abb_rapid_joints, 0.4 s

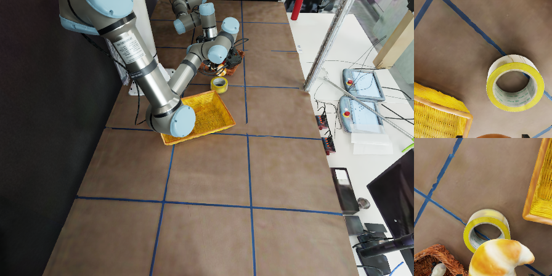R joints 40 -53 103 -85 130 123, 436 -79 203, -10 32 -94, -82 -56 -10, 72. L joints -25 -136 -98 -103 -102 -211, 401 -52 173, 17 -35 -92, 75 65 -11, 67. Camera 425 -1136 1004, -4 57 -82, 100 6 -1
T_ROB_R: MoveAbsJ [40.4,-53.5,102.6,-85.0,129.8,123.3], vmax, fine, tool0;
T_ROB_R: g_MoveTo 72.0;
T_ROB_L: MoveAbsJ [-25.1,-135.8,-98.4,-102.6,-102.3,-210.7], vmax, fine, tool0;
T_ROB_L: g_MoveTo 66.7;

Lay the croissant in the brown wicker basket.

T_ROB_R: MoveAbsJ [42.2,-62.5,107.0,-88.5,141.8,90.2], vmax, fine, tool0;
T_ROB_R: g_MoveTo 61.8;
T_ROB_L: MoveAbsJ [-23.0,-125.5,-108.3,-100.2,-92.8,-224.7], vmax, fine, tool0;
T_ROB_L: g_MoveTo 27.5;
